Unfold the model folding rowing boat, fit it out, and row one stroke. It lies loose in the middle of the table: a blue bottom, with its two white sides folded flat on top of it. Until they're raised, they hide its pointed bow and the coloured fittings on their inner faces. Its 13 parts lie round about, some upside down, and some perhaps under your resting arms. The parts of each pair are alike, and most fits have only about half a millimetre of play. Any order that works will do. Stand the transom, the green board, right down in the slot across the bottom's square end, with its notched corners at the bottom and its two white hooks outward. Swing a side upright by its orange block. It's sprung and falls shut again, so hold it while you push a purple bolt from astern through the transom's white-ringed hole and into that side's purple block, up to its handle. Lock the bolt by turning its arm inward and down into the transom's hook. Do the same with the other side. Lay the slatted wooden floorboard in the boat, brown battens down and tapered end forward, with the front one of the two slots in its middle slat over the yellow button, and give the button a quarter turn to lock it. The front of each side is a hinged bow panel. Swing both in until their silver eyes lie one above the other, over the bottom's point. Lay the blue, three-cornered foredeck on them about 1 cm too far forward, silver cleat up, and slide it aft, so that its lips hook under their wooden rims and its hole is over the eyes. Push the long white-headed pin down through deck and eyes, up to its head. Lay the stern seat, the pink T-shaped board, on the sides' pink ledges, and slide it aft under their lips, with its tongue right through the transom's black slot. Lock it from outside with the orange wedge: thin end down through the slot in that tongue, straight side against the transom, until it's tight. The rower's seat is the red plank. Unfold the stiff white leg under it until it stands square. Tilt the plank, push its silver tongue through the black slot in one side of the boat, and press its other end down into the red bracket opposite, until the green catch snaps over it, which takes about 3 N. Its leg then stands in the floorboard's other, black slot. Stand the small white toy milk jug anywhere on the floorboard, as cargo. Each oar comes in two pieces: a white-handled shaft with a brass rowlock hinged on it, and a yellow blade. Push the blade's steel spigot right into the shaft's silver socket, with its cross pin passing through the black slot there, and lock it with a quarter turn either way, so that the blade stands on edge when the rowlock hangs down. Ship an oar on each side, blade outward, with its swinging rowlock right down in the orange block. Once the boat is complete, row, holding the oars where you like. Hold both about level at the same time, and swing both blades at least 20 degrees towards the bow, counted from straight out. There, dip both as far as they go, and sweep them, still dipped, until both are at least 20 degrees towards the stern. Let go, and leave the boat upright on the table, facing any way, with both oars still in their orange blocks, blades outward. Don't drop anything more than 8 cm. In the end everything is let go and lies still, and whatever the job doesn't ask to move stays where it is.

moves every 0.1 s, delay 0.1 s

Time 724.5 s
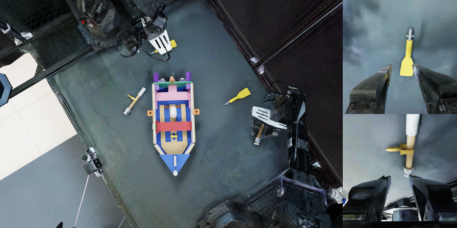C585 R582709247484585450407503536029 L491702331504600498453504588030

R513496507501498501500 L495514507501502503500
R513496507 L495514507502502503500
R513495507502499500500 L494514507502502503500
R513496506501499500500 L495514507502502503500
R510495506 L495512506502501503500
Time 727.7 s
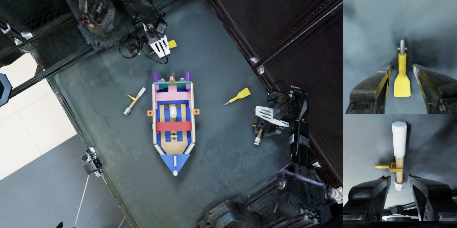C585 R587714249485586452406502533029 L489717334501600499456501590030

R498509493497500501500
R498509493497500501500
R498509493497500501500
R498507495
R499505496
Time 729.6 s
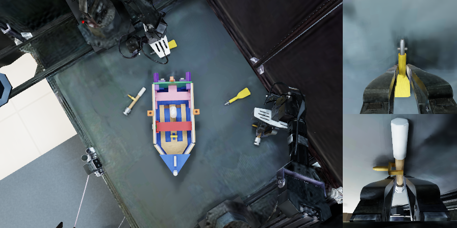C585 R586716247484584449405502532010 L489716335501600499456501590010

R494474501503501498490 L501476497498499497492
R489465504507501496490 L505470493496498494492
R480460506513501493490 L507472487493495489492
R470463508516501491490 L508475483490494486492
R471471508514500492490 L505482485491495488492
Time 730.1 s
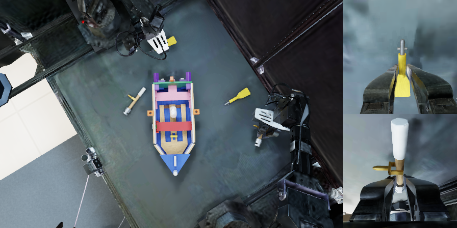C585 R582706247489590457407505535010 L490706332511599493452511587010

R470473507514500492490 L503484486491495489492
R469472506515501492490 L503484484490494489492
R473474506514501492490 L503486485491495490492
R470473507515500492490 L504485485489494490492
R469471506516501491490 L504484484488494489492
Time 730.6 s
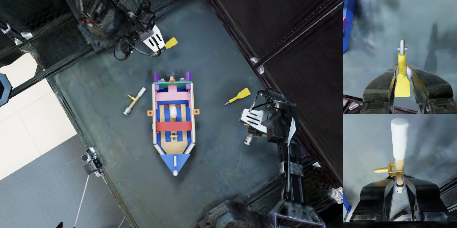C585 R570697249499597475408509539010 L491699327527594482449530580010

R472474505515500492490 L504485485489494491492
R471473506515500492490 L503484483488494492492
R470472506515501491490 L504483482486493491492
R472475506514501492490 L503484483488494492492
R470474505515500492490 L503484483487495493492
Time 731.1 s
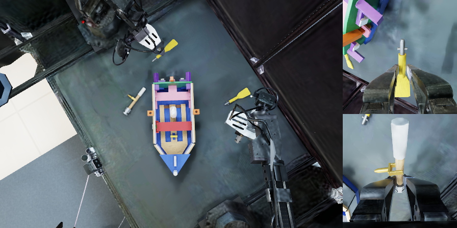C585 R559686251512599494411513544010 L493693320542585469446551567010

R470473505516501491490 L504483481486494493492
R473474505514500492490 L504484483486494494492
R470474505514499492490 L504483481486495494492
R470473505515500491490 L504482481484494495492
R473475504514500492490 L504484482486495496492
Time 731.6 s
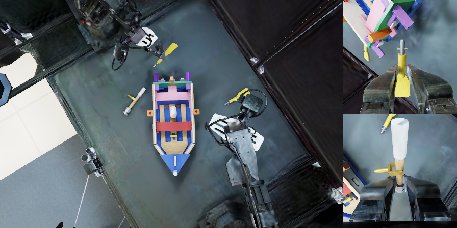C585 R548677252525596513415516550011 L494686314552574457446567551010

R470474505514499492490 L504483481485494496492
R470472505515501491490 L504481479483494497492
R473474505514500492490 L504483481486496497492
R470470506515500492490 L504483481485495498492
R469467507517501491490 L505482479483494499492
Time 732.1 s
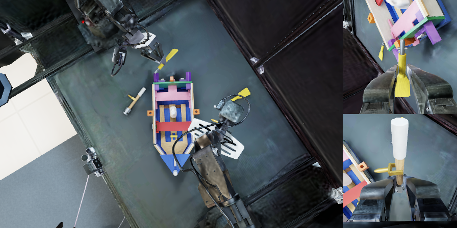C585 R536668253538588529418518554011 L495679307558562447446578531010

R472469507515500492490 L504484481485495499492
R470471507515499492490 L503485480485495500492
R469470508516501491490 L504484478483494501492
R472474507514501492490 L504486480485495501492
R469473506514500492490 L504484479484495501492
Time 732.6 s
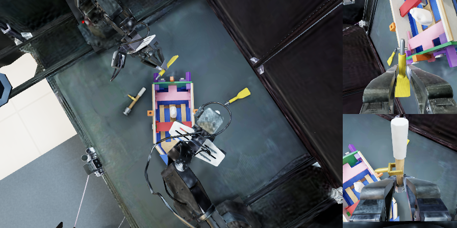C585 R525657254549575545421517559011 L496674299562549439444582509010

R467470507516501491490 L506482478482494501492
R471473506515501492490 L505483479484495501492
R468473505515500492490 L506480478483496501492
R468470506516501491490 L507479476482496502492
R471473505514501492490 L506480477484497501492
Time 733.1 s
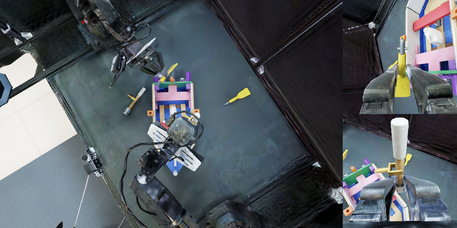C585 R513646256560556557425515564011 L497670292565537433439578484010

R469471504515501492490 L506479476484497501492
R467468504517502492490 L506479474481496502492
R471472503515501493490 L506480477483496501492
R469471502516501492490 L506479476483497501492
R468468503518502491490 L506480475481497502492
